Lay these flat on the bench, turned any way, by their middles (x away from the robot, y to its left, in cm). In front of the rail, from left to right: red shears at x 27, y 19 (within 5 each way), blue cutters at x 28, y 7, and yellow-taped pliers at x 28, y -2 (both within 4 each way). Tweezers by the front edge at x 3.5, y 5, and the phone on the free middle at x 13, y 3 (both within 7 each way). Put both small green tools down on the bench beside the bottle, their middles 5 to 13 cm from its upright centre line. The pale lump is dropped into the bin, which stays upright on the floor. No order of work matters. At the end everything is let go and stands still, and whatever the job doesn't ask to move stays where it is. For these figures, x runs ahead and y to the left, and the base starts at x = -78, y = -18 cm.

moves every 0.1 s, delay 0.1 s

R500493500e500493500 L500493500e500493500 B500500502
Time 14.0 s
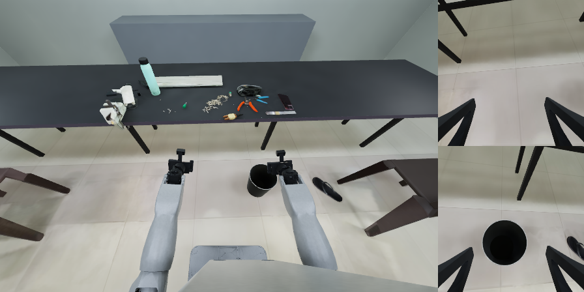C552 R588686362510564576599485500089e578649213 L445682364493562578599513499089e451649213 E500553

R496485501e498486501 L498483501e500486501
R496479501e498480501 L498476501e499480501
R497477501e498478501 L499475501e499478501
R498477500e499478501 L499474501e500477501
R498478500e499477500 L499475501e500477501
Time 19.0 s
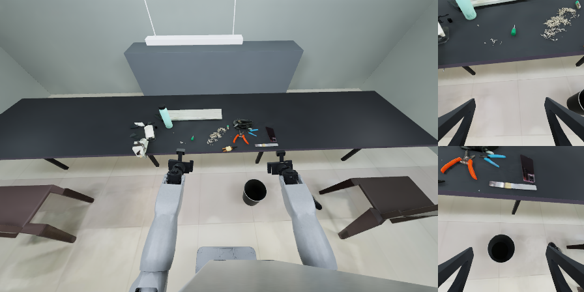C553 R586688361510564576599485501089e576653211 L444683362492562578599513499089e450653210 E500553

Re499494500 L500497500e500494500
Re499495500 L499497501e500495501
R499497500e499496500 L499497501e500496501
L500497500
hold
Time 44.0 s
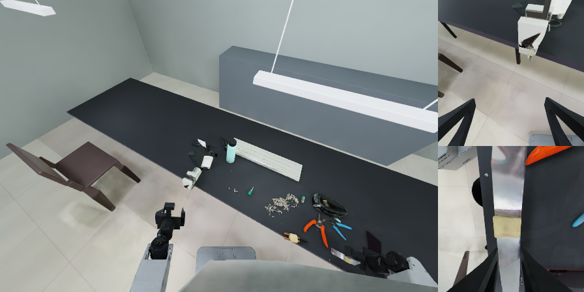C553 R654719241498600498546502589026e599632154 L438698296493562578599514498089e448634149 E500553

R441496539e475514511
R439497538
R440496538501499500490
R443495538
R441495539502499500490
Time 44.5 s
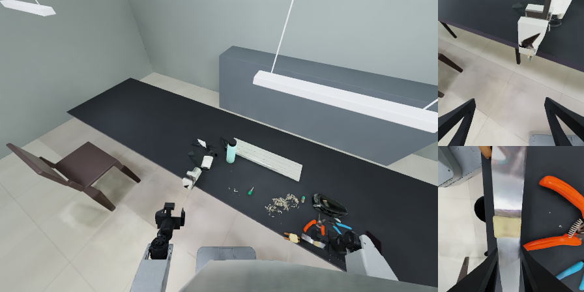C553 R624719258499600498544502590026e588639159 L438698296493562578599514498089e448634149 E500553

R441496539502498500490e488511519
R441496538e491511521
R443495538
R445494540501499500490
R442494540
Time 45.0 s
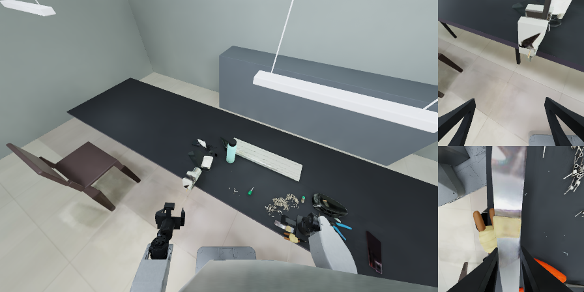C553 R594719274500600498541502591026e580645169 L438698296493562578599514498089e448634149 E500553

R439495540502499500490
R441497538e486511533
R441497538501499501490e488510536
R444496539
R452497539502500499490
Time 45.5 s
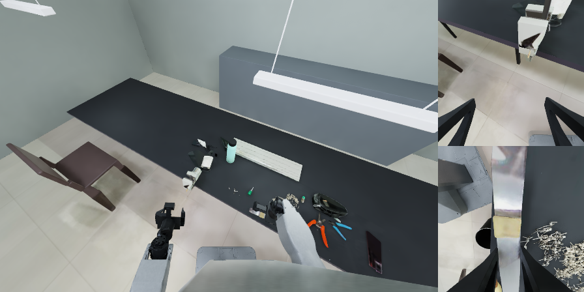C553 R563719292500600498539502592026e571651184 L438698296493562578599514498089e448634149 E500553

R449499536501499500490
R461512523
R480523516
R496524508e499500511
R501521501e505500506
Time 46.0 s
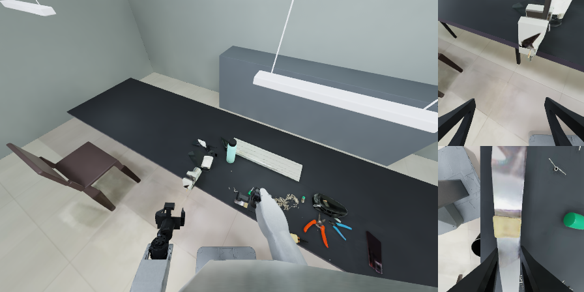C553 R546726302498600499538501593026e562653196 L438698296493562578599514498089e448634149 E500553

R505513502
R502508503
R501505504
R501503504
R502502503
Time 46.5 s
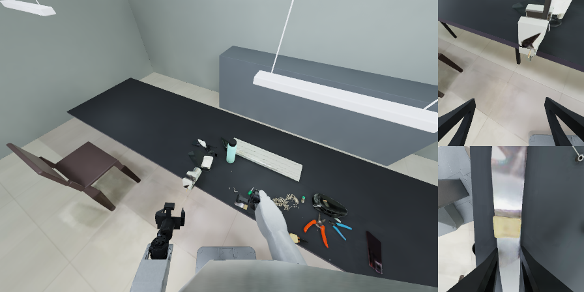C553 R547731302499600499538502592026e563654197 L438698296493562578599514498089e448634149 E500553

R502502501
R502502501501500499514
R502502501501500499514
R503501502501500499513
R502501500
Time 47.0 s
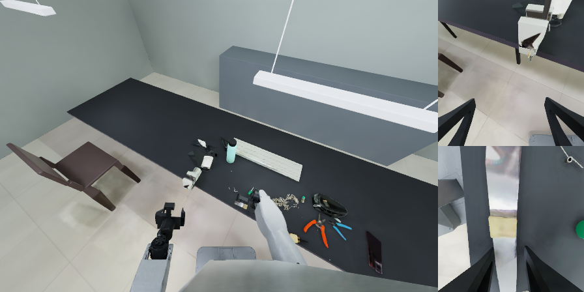C553 R547731303500600501538499592038e563654197 L438698296493562578599514498089e448634149 E500553

hold
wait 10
R500495499
R500489499
R500479501
R500472503501499500500
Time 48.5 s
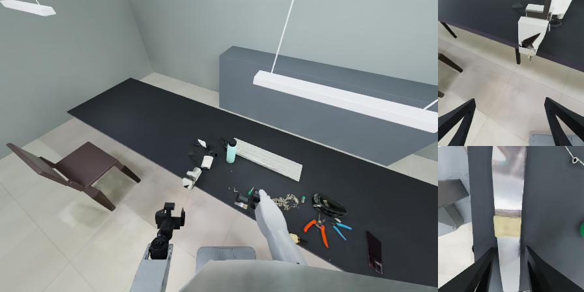C553 R546728302499600498538502592039e564654198 L438698296493562578599514498089e448634149 E500553

R503473511502488500500
R505477516502478499500
R507486522501473499507
R507491527502471499507
R507494528502470499500e538497533
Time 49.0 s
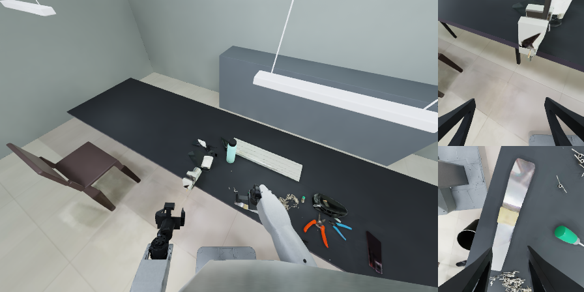C553 R546721308499600498501502600044e574654204 L438698296493562578599514498089e448634149 E500553

R506496524501470499500e538495532
R510497526502471499500
R510496528503471499500
R507496526502471500500
R504496523501472500500
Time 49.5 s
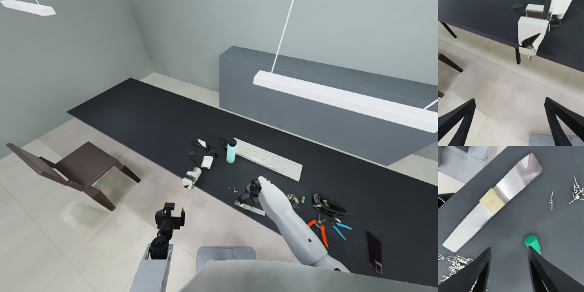C553 R547721317499600498448501585045e588652218 L438698296493562578599514498089e448634149 E500553

R505496522501477500500
R504496520502480500500e521490526
R503496515502485500500e518491520
R505495512501490499500
R504495509501496500500
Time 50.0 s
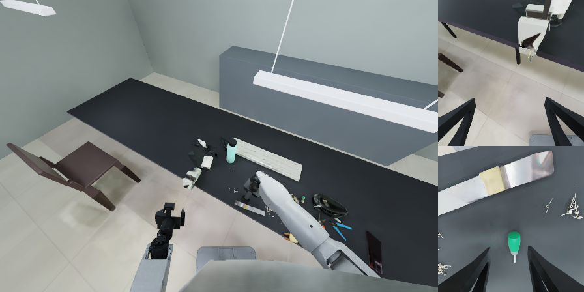C553 R548721323500600498423501564045e595649227 L438698296493562578599514498089e448634149 E500553

R501496506
R498497502
R499498501
R499497502
R499497502
R499498501
R499498501
R500498501
R500498501
R500498501
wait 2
R498507502500499500500
R496516504500498500500
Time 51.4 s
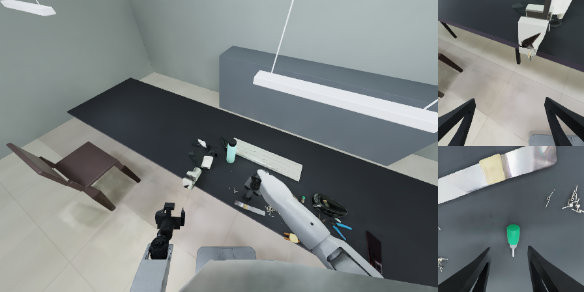C553 R548721325499600499422500563045e596648229 L438698296493562578599514498089e448634149 E500553

R498520503
R499518502
R497511501
R498507500
R498504500
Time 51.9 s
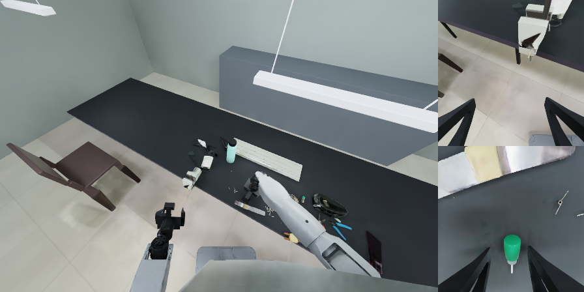C553 R548730326499600499422500562045e594648231 L438698296493562578599514498089e448634149 E500553

R499504500
R498503500
R498502500
hold
hold
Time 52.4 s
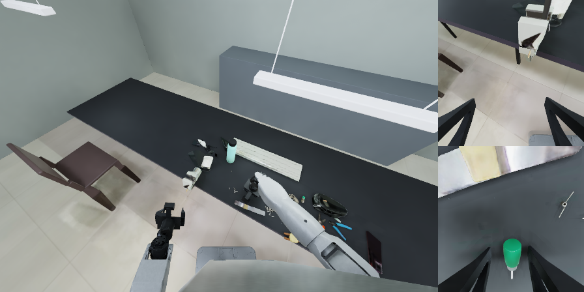C553 R549731326500600498422501562045e594648231 L438698296493562578599514498089e448634149 E500553

R499500500501500500460
R499500500501500500460
R498500499500500500470
R499500499499500500483
R499500499500500500484
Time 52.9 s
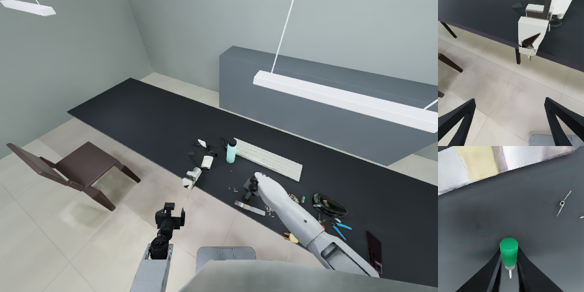C553 R548731326500600499422500562017e594649231 L438698296493562578599514498089e448634149 E500553

R501500499500500500484
R501496499
R500491500
R501481500
R500472501
R501471501
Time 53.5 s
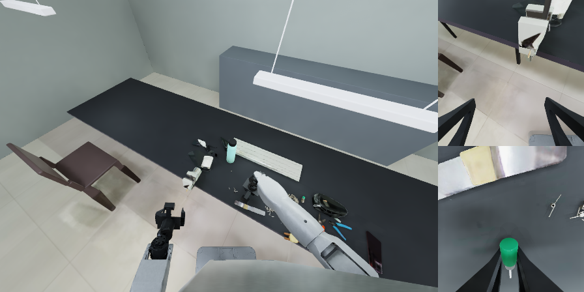C553 R546726326499600499421500561017e594648231 L438698296493562578599514498089e448634149 E500553

R504473502
R504483500
R502493499e506497501
R502498499
R504499500
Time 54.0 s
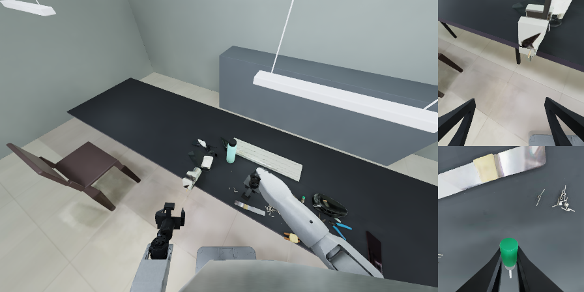C553 R547719326499600499421500562017e596648231 L438698296493562578599514498089e448634149 E500553

R502498500
R501498500
R501498501
R501498501
hold
R492498508500498500490
R483498517500497500490
R469496533500495500490
R455493543501493500490
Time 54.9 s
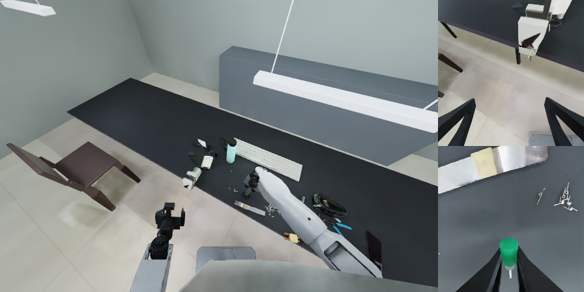C553 R544720331500600498420502559017e592647237 L439698296493562578599514498089e448634149 E500553

R446491551502492501490
R445490553502492501490
R447491554501492501490
R449491551501492501490
R465491535501495500490
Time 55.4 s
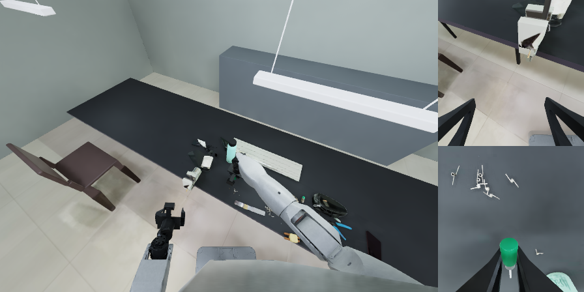C553 R520720354500600498412501548017e572642259 L438698296493562578599514498089e448634149 E500553

R468494531501496500490
R463500534500494500490
R475514525499495498490
R479516520501497500490e467472529
R486515510e478480519
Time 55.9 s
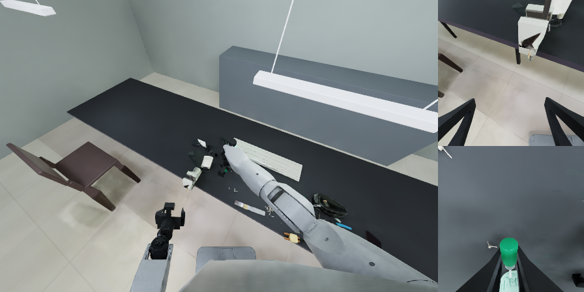C553 R507725366499600499409500542017e555632275 L438698296493562578599514498089e448634149 E500553

R498514504
R500510502
R502509500
R499504501
R498500503
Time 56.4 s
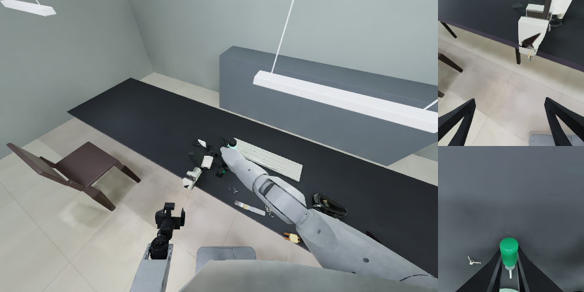C553 R507731367499600498409500542017e549627279 L438698296493562578599514498089e448634149 E500553

R498500500
R498500499
R498499500500499499516
R498499500500499499516
R498500499500499500513
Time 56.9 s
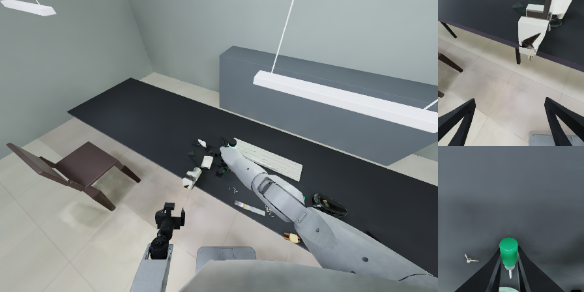C553 R506731368499600499409499542029e548626280 L438698296493562578599514498089e448634149 E500553

hold
hold
R499498501
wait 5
R501493500
R500486500
R497477501
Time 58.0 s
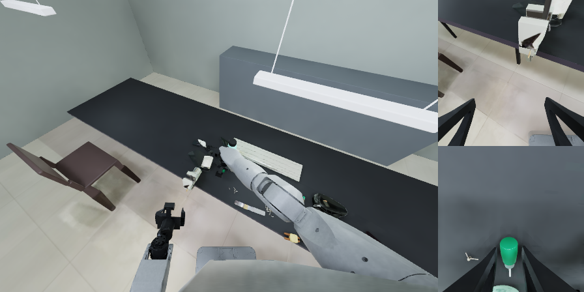C553 R505729368501600499409501540030e550627279 L438698296493562578599514498089e448634149 E500553

R500473500
R512464497
R520455492
R543470483501502501511e561519477
R559489477501503501511e567518472
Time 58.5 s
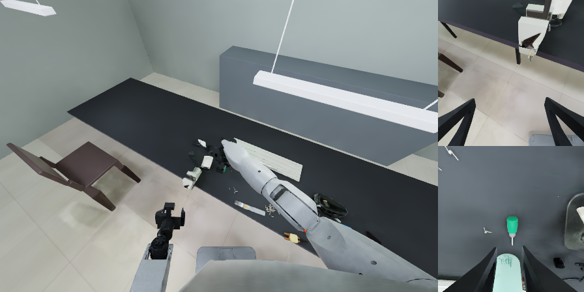C553 R509710366498600500409499540035e564634272 L438698296493562578599514498089e448634149 E500553

R551500480500503500507e549512478
R558504475499503499500e551511473
R561501473499504500500
R564499472500503500500
R571501472500503499500
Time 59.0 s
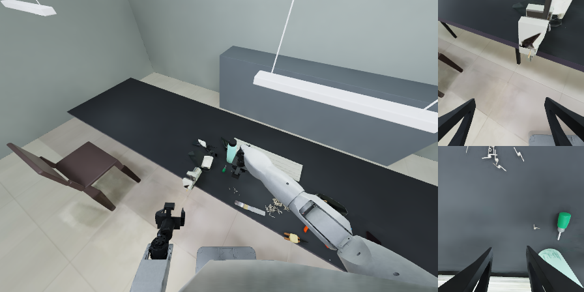C553 R536711354499600500410499544041e589639259 L438698296493562578599514498089e448634149 E500553

R571502470499503499500
R569501469499503500500
R567499470500503500500
R567500470500503500500
R567500470499503499500
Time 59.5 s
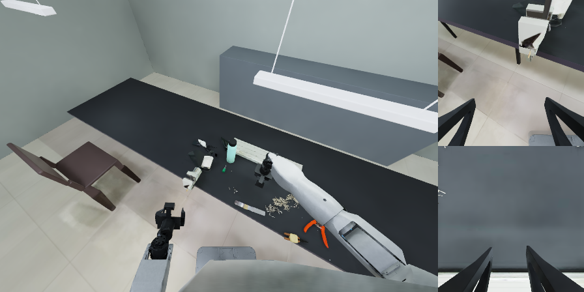C553 R570711340499600500413500549041e614636243 L438698296493562578599514498089e448634149 E500553

R567500469e552476470
R566499470500502500500e552471471
R570497471500503500500e550468470
R574498467500503499500e548466468
R575498467500503498500
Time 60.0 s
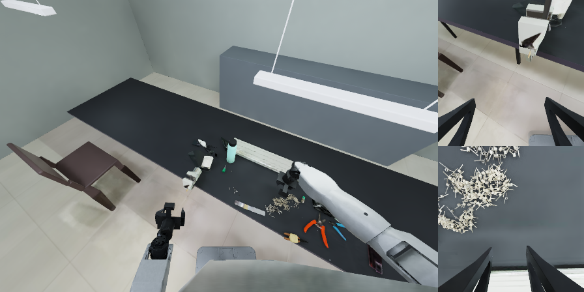C553 R600712327499600500415499553041e636625229 L438698296493562578599514498089e448634149 E500553

R571498468499503499500
R566498469499503499500
R552507475
R541516479
R523520488e504494499
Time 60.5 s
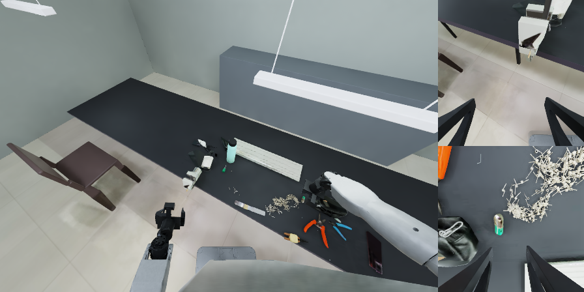C553 R630713315500600501417500556041e650613218 L438698296493562578599514498089e448634149 E500553

R506520493e498501504
R500510499
R499498508
R499494508
R499495506
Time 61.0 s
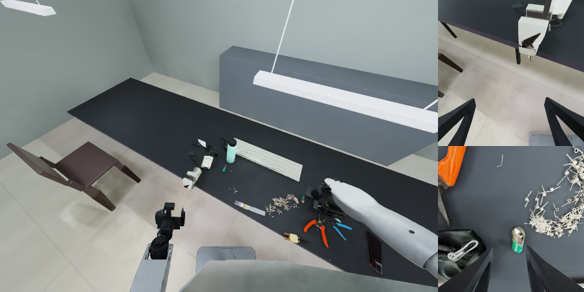C553 R631721311500600498417501556041e650613218 L438698296493562578599514498089e448634149 E500553

R499496504
R498496504
R499497503
R500497502
R500498501
hold
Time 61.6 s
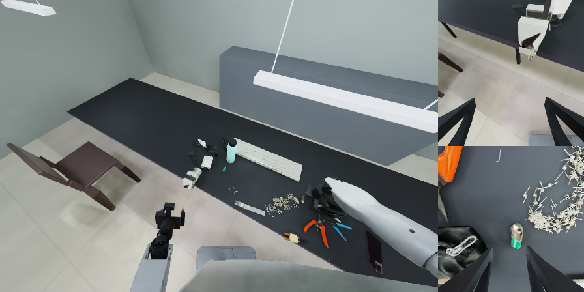C553 R632720312500600499417501556041e649614219 L438698296493562578599514498089e448634149 E500553

hold
R497507504500503500500
R494515509500505500500
R492520508499504500500
R492521504
R497516500
R499511499
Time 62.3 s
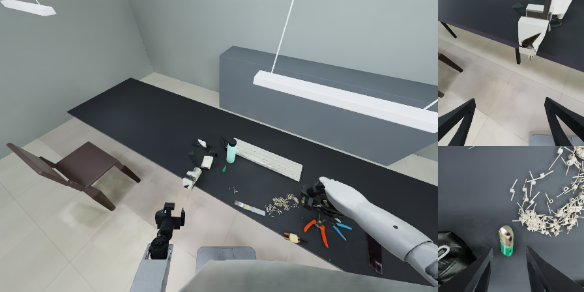C553 R629728315500600499420501560041e644619222 L438698296493562578599514498089e448634149 E500553

R499506499
R500505499e501497504
R499505499e502496504
R501502500
R502500500
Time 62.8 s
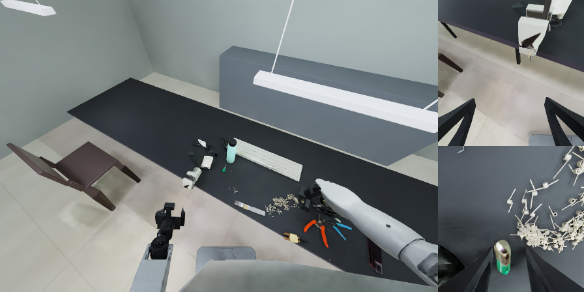C553 R628731315500600499419501559041e643620223 L438698296493562578599514498089e448634149 E500553

hold
R501500499500501501460
R501500499500501501460
R500500499500500500474
R500500499500500500482
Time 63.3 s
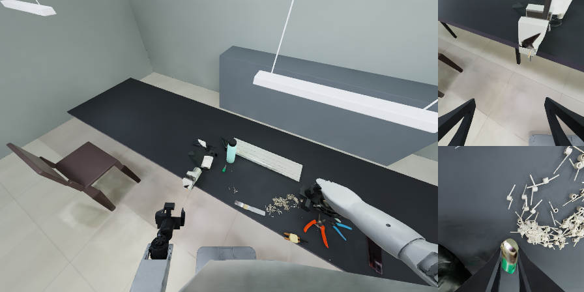C553 R629731315500600499420500560018e644619223 L438698296493562578599514498089e448634149 E500553

R500499500500500500482
R500499499500500500482
R500495499
R500491500
R501481501
R502473500
R503471499
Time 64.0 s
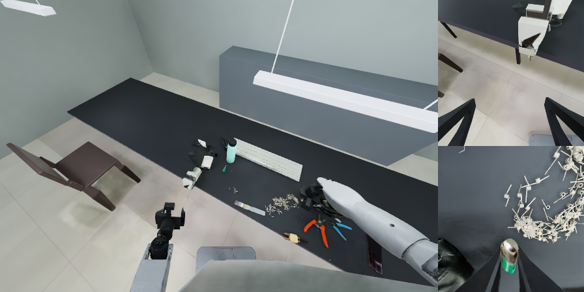C553 R628725316499600499420500560018e645617222 L438698296493562578599514498089e448634149 E500553

R504473499
R502485498
R501495498
R500499498
hold
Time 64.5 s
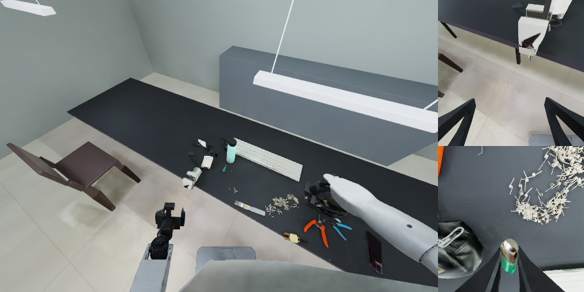C553 R630718316500600500420500560018e649614221 L438698296493562578599514498089e448634149 E500553

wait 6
R489499505500499500490
R478499510500498500490
R459498519501495501490
R445496527501494501490
R437496532501493501490
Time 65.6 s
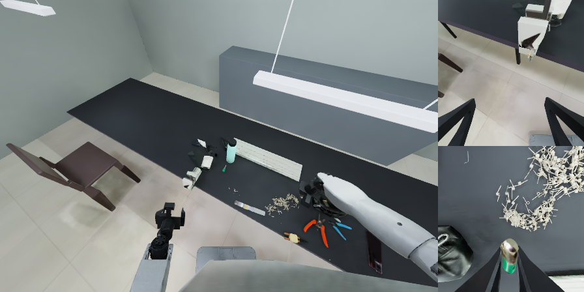C553 R619719319502600498418503557018e643618225 L438698296493562578599514498089e448634149 E500553

R432495534502493502490
R432495534502493502490
R434495533501493501490
R436496533501493501490
R435495534501493501490e463511538
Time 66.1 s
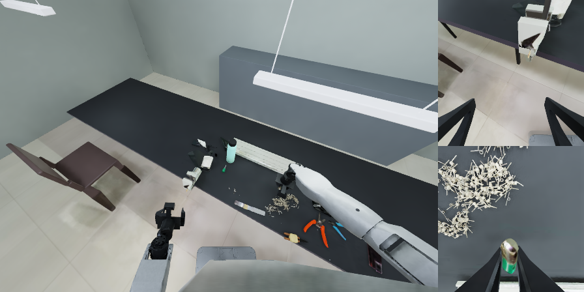C553 R587719333500600498412501547018e627629239 L438698296493562578599514498089e448634149 E500553

R435495533501493501490e462508539
R437492536502493501490
R436492536502493501490
R435493534501493500490
R433495531500493500490
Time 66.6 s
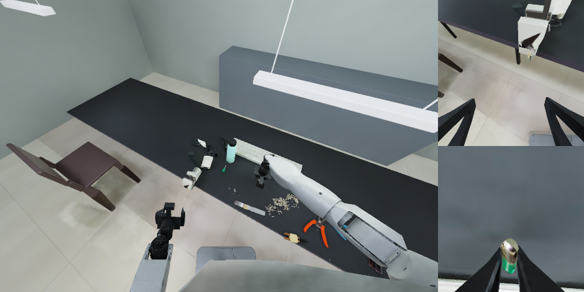C553 R558719348500600499407501536018e607634256 L438698296493562578599514498089e448634149 E500553

R433494531501493501490
R434493533501493501490e451490540
R435493533501493501490e449485541
R442494533501493500490
R444497531501494501490
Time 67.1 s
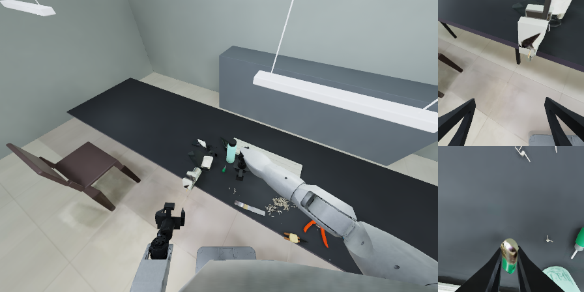C553 R528720361500600498403501526018e584632272 L438698296493562578599514498089e448634149 E500553

R462508520501496500490
R479519509
R492521502e480491509
R505519501e490492507
R505510504
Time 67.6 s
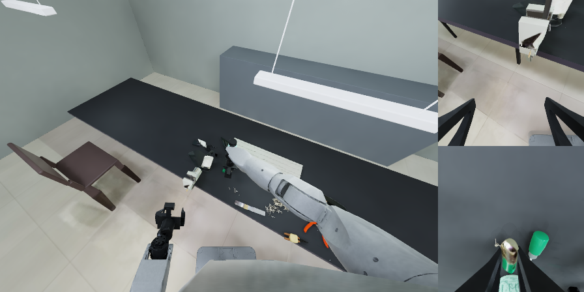C553 R517730364500600497402501521018e567628280 L438698296493562578599514498089e448634149 E500553

R501502508
R500502505
R497502502
R498500501
hold
